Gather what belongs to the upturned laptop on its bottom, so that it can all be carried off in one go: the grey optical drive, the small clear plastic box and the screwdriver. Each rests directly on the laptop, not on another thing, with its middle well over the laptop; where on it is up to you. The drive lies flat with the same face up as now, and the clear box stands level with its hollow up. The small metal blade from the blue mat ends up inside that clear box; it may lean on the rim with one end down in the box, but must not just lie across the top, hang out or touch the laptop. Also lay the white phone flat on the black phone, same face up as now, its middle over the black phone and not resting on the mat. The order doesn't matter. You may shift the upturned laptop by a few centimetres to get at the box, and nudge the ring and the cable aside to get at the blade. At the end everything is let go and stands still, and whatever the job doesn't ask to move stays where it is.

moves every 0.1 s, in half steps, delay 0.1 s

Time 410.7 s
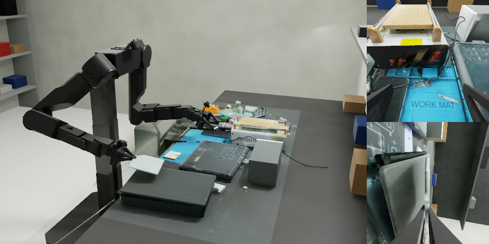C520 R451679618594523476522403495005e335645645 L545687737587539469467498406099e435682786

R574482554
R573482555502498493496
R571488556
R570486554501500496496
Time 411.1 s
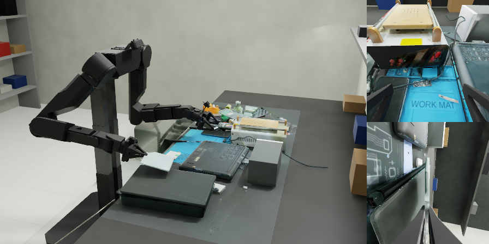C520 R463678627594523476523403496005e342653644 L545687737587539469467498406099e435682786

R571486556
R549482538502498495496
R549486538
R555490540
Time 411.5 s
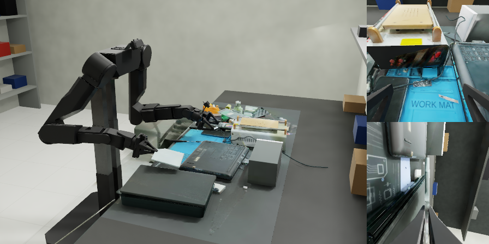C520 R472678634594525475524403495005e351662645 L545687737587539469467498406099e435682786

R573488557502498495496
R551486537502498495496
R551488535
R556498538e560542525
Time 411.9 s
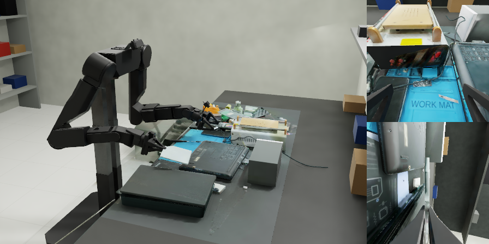C520 R481678641594525476524403496005e361669647 L545687737587539469467498406099e435682786

R574500554503500497496e578550534
R551502535
R549508531
R554520534
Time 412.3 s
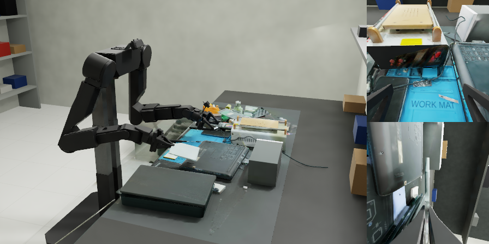C520 R490678648594524476523403495005e370675651 L545687737587539469467498406099e435682786

R574522548503498501496
R553512536
R551512529
R556520533501502502496
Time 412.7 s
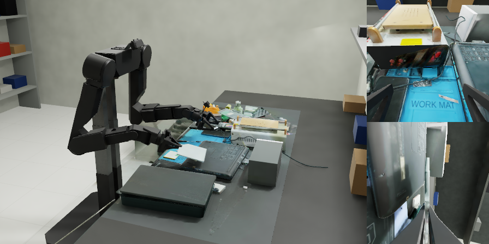C520 R499681654594524476524403495005e380679654 L545687737587539469467498406099e435682786

R574526548
R553514536
R542524528
R544536527
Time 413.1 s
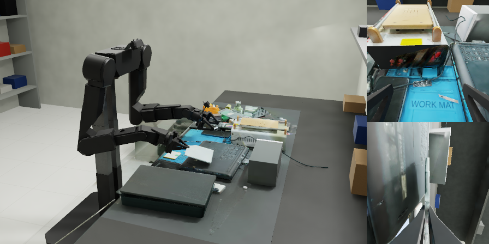C520 R507685660594525476524403494005e388681658 L545687737587539469467498406099e435682786

R538548525499498504508
R525544517
R514528504501500508514
R514526504503500514506
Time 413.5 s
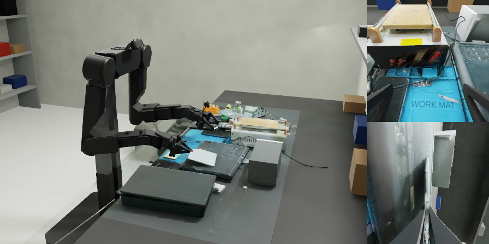C520 R511693663593529476528404494009e391682659 L545687737587539469467498406099e435682786

R518512504504500511510
R521504505506500511505e530502496
R520498502507500514512e537502495
R519496500505498521509
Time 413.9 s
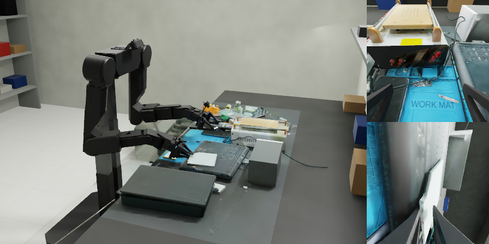C520 R512696663589539477538408491020e395682659 L545687737587539469467498406099e435682786

R517494500508500529512
R515496501512502534508
R505496502511502530509
R496498506509502526505
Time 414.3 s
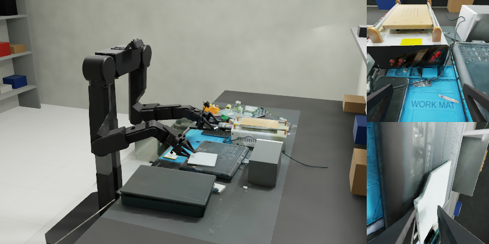C520 R513696663578559480558420487032e403683660 L545687737587539469467498406099e435682786

R484496510507500521500
R479498514507500519500
R479474514507500519500
R488442513509502518500
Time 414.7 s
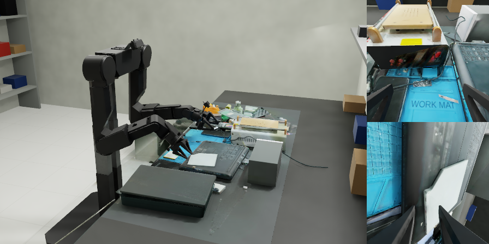C520 R504699664563575482574434484034e409683663 L545687737587539469467498406099e435682786

R508414510509502507500e573496533
R518414509509502501500e565490485
R511452496
R506490475492504503500
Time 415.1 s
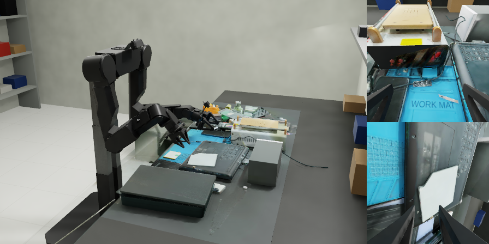C520 R505684668561578486576437480034e416683666 L545687737587539469467498406099e435682786

R504508486
R508506504
R506504504
R506504504
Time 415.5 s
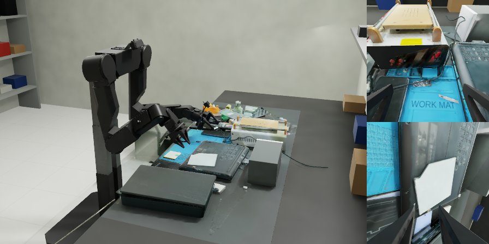C520 R504684665560578484576438480034e417683664 L545687737587539469467498406099e435682786

R506504504
R506504504
R506504504
R506504504
R506504504
R505500502
R507498502
R504498501
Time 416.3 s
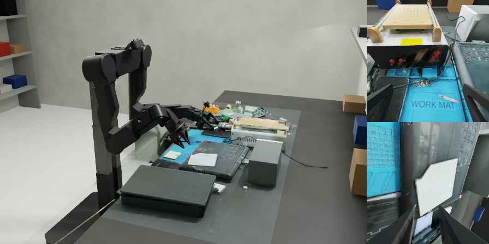C520 R505685665559579484576438480034e417682663 L545687737587539469467498406099e435682786

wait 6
R479496488501500504500
R453496476502500506500
R437502448498506507490
R426502452501504508490
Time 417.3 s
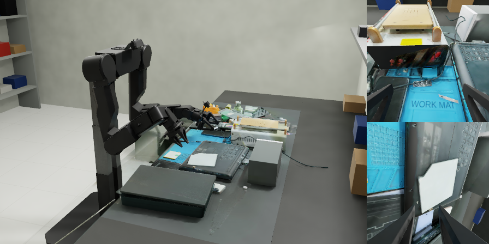C520 R500683663558580487578440480030e413681655 L545687737587539469467498406099e435682786

R419506459500504511494e423476391
R419506459500504511493e419448338
R415506452492498513493
R417504468498496511495
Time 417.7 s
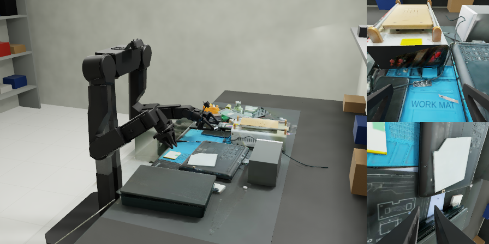C520 R486683652552584485581446477016e402675636 L545687737587539469467498406099e435682786

R447502495
R447504487502500506494e450458443
R437502473503500508494e439440424
R416506455496496512500
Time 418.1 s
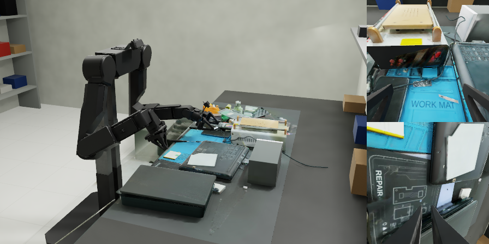C520 R476683648548586487583450477009e393667623 L545687737587539469467498406099e435682786

R445506481501500508500
R452506485505500507500e454452461 L497498484501504504500
R447506470505500507500e445432447 L496494470505506507500
R421514445495498515500 L495486457504510505500
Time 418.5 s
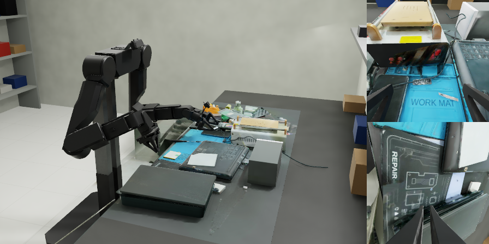C520 R467684642544589489586455475009e383657613 L543689736584543469466499406099e435682786

R448512472499500509500 L502476463500506500500
R459510474502500506500 L500474451501508502492
R453514464503500508500e450446479 L494478434505514509492
R435522442498502513500e440430475 L494470417505518509500
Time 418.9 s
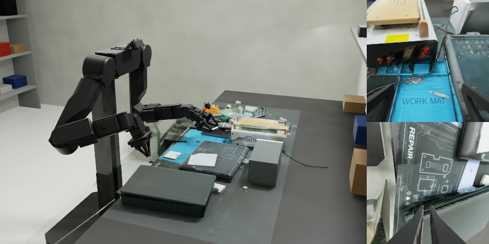C520 R459686636540591492588459475009e373647607 L542688728579550465460500409091e439683784

R454514459497500510500 L501470444501510502500
R458518460499504509500 L500474445501510504495
R453522457501502510500 L492482437506512511495
R436530440499502515500 L495470415505516509500e556498467
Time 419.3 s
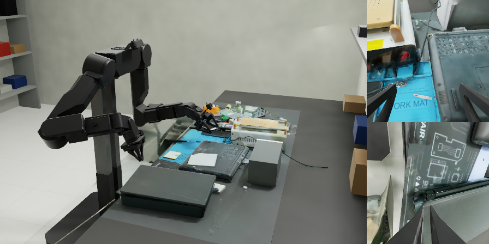C520 R451689629536593493590464475009e366638604 L541685718573557462453501412086e445683779

R456518454498502511500 L501474438501512504500e546496481
R475520464499504509500 L508486444504512505495
R487526469502502506500 L512500438507510514495
R485530457499502509500 L519492421507512514500
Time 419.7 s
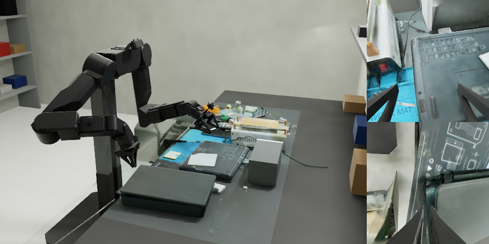C520 R447693621532595493591468475009e363632603 L541683707566564459446501416081e454682773

R496524470499502509500 L527486414507510513496
R512518481 L534498422510506516495e582474450
R526514491 L538506429510504516500e584470455
R523508492 L544506433511504513500
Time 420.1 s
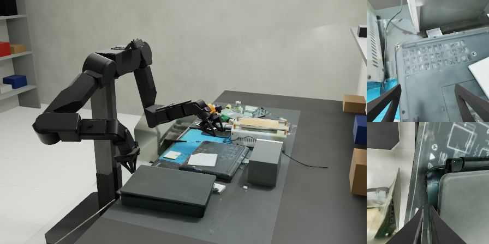C520 R447696616527596493593472476009e365633602 L547681693557572460443501418076e467678763

R520506495 L549514440510498518500
R525500493501504496500 L547514436510498518500
R529498492502504493500 L551512440510498516495e579448453
R535496490502506493500 L553518445510496516495e581442459
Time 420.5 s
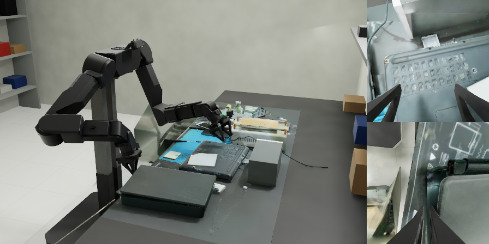C520 R448698616525597494594474477008e367634601 L557683683550580466445498416074e481671753

R534496488500506494500 L553522452515498514500
R518490491500506494500 L554534460514496514500
R501486496499506492500 L548538451510498516500
R490482497498506494500 L538538459507496514500
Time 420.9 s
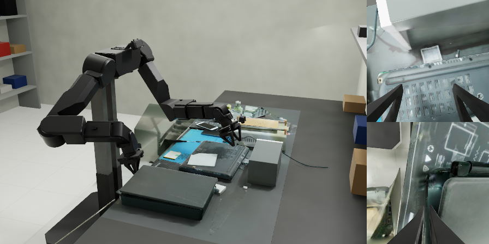C520 R450698616526596494593473475008e367634601 L568688674544586473447501416071e494660745

R472472504 L535534473507496513500e550438467
R458464513 L526534478505496513500e546438473
R461476516 L521522495510500505500
R476474515 L508510497
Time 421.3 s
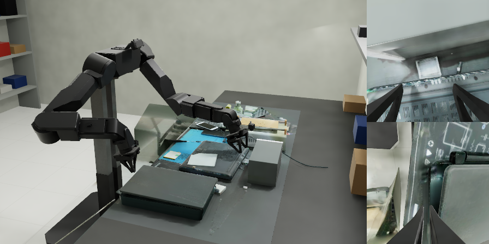C520 R445693616527596491592472474008e363630601 L575694671539589478450500414071e501650740

R485466512 L495504493
R482464509 L497500491
R484472508 L496496489
R485480512 L496496489
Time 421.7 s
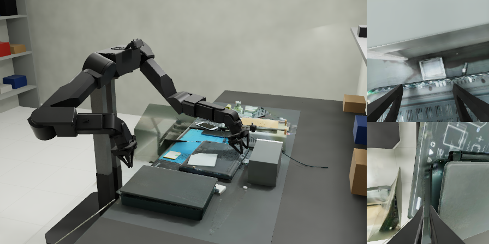C520 R443687617528596492592471473008e361625600 L574695672539590478450501414071e503649739

R488488508 L496494489e511488502
R489488510 L496494489e512486504
R489486510 L509490501504502494500
R486484509 L516488509
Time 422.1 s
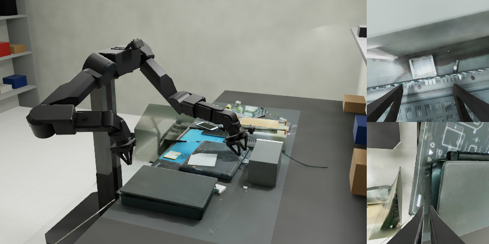C520 R442685617528596492592471473008e360623600 L572695668537590476448499415071e503648739

R488484508 L514490510
R487488511 L513492508
R491492510 L512492509
R491498510 L512492509
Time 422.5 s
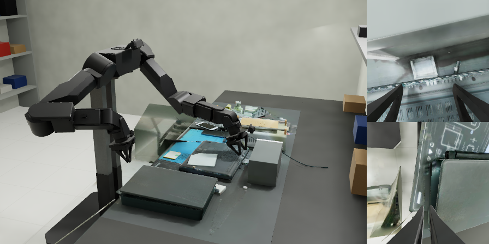C520 R442682617528596492592471474008e359621599 L572695668537590476448499414071e503648739

R491500510 L512492509
R493500509 L512494509
R492500507e495488498 L512494509
R493500509e495488498 L512494509
R488500508 L512492509
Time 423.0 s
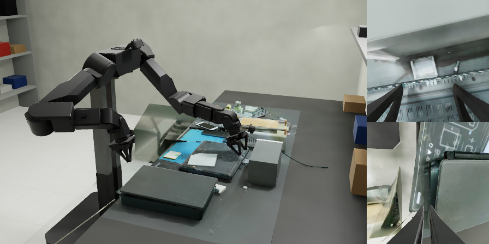C520 R442682617529595491592470473008e359620599 L572695668537590476448499414071e503648739

R489502510 L512492509
R489502510 L512492509
R491502510 L512494509
R491502510 L512494509
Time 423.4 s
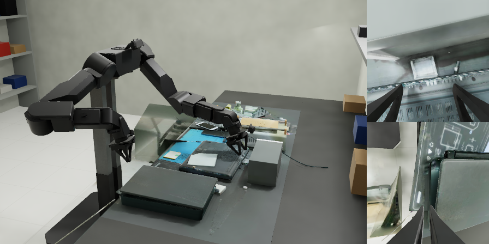C520 R442682617528596491592470473008e359619599 L572695669537590477448499414071e503648739

R491502510 L511494507
R491500510 L508492504
R491500510 L508494504
R494500506 L508494504
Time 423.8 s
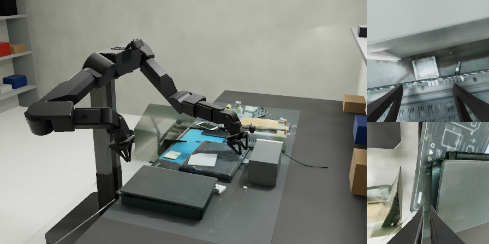C520 R441682618528596492592471474008e359619599 L573695669538590477448499414071e503648739

R495500504 L508494504
R495500504 L508494504
R495500504 L508494504
R495500504 L506496504
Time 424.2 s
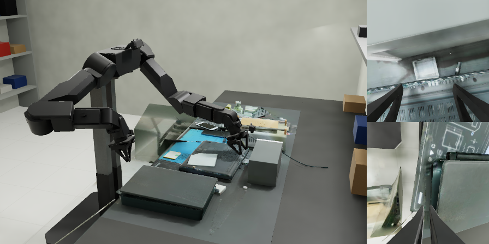C520 R441682618528596492592471474008e359619599 L573694669538590477448500414071e504648739

R495500504 L504500505
R497500503
hold
hold
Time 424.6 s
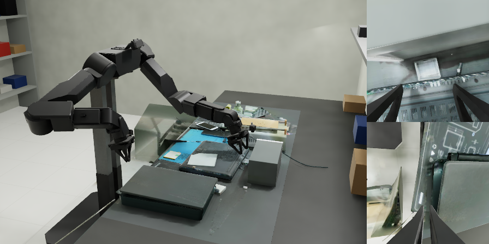C520 R441682618528596492592471474008e359619599 L574694669538589477449500414071e505646739

hold
L516516490499502496500
L532530482497504492500
L526546482500504500500
L508554476499504504500
L482552479500504506500
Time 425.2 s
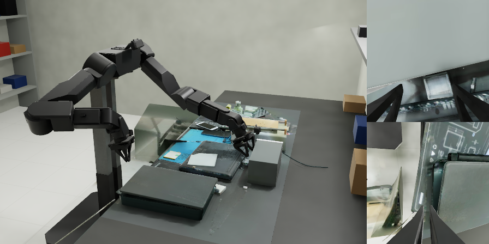C520 R441682618528596492592471474008e359619599 L583699668545585474447502416071e508640736

L468550492503502509500
L457540498500500506500
L447538500500500506500
L444526492494504502500
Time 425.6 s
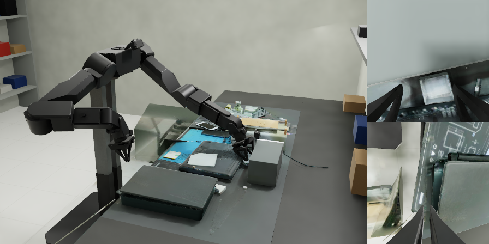C520 R441682618528596492592471474008e359619599 L579703668543586474447501415071e507639734

L451522507
L448528508
L442534510502502506500e475548532
L461526503501502504500e488524521
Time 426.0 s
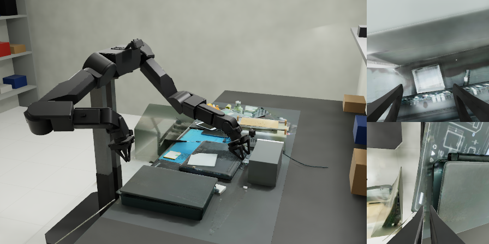C520 R441682618528596492592471474008e359619599 L575700668545585472448500415071e503648739

L483516500503504501500
L498508494497498499500
L512496492495494493500
L511496490494494494500
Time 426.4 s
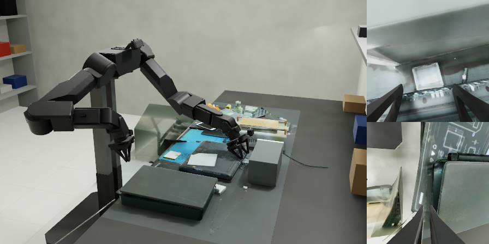C520 R441682618528596492592471474008e359619599 L576700669549583472449501414071e503649741

L509494488494496494500
L504492488494498496500
L497494486
L495496487e505492496
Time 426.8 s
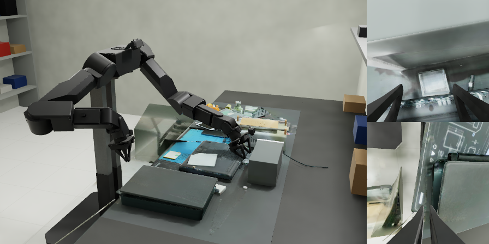C520 R441682618528596492592471474008e359619599 L578700670552580472450502413071e504648741

L493498487e505492496
L497496491
L498498494
L499498496
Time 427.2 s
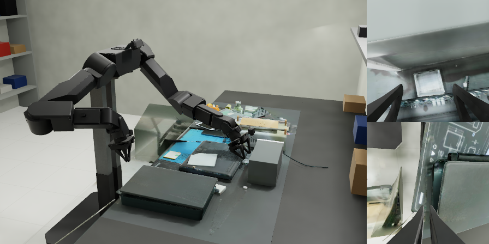C520 R441682618528596492592471474008e359619599 L578699668552580470450500413071e504648741

L499498496
L499498496
L499498496
L499498496
L499498496
L497500497
L497500497
L496500495
L496500495
L496500495
L496500495
L496500495
hold
L497502499502498506500
L497504499502498512500
L501504497503498514500
L497502492501498515500
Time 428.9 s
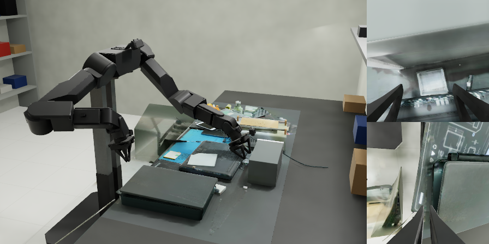C520 R441682618528596492592471474008e359619599 L579700669548583473451500413071e505645739

L494504489502496516500
L492506490502496516500
L493506492502498516500
L493506492502498516500
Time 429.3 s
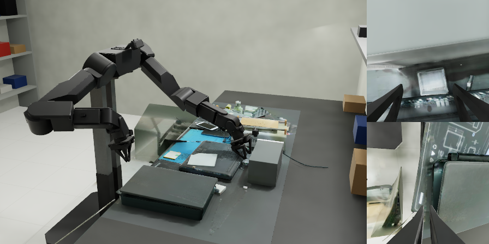C520 R441682618528596492592471474008e359619599 L578700669541588476453497412071e508640736

L492514494501496515500
L491520493500498511500
L485528495500500506500
L481532500502498506500
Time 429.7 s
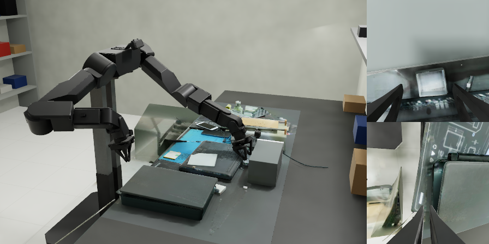C520 R441682618528596492592471474008e359619599 L578703669536591477455496411071e509636733

L478528497
L471528496
L466532495
L464538500e488534519
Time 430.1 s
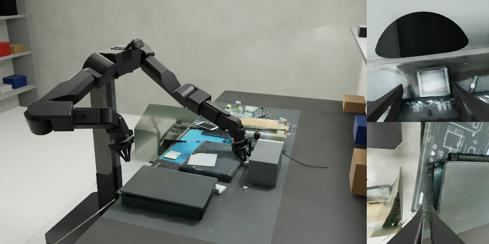C520 R441682618528596492592471474008e359619599 L577703668537590477456495410070e508637733

L461542510500502506500e488538526
L457544517504504505500
L454546519503502508500
L452550519503502509500
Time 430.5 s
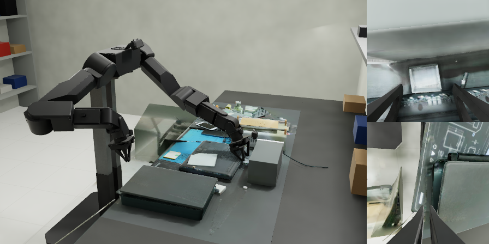C520 R441682618528596492592471474008e359619599 L575702667539588474455494411071e507641736

L450554522505502509500
L449558523506500511500
L447562523507500513500
L445564524507502513500
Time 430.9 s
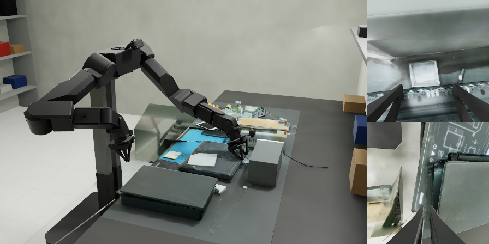C520 R441682618528596492592471474008e359619599 L573700668540588474455494411071e506645739

L449566523507502513500
L452568521507500514500e488522515
L454570520508500516500e489518510
L455570522508502516500
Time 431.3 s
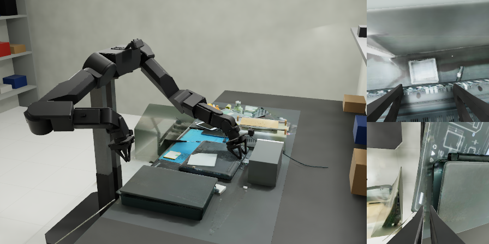C520 R441682618528596492592471474008e359619599 L573700668541587473454494411071e506646741

L459572527508498516500
L456570524508498516500
L455570522508498516500
L456570524507498514500
L457572524507498514500
L457582524509500518500
